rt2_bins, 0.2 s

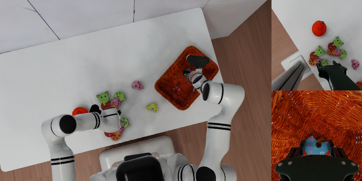R 409 -361 45, 34 -13 -93, -35 -94 0, 50. L 254 56 73, 0 0 -100, 84 -54 0, 63. Camera 198 -24 1417, 13 -3 -99, -22 -97 0

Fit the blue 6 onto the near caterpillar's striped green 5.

0 127 127 133 128 128 128 103 128 128 128 128 128 128 0
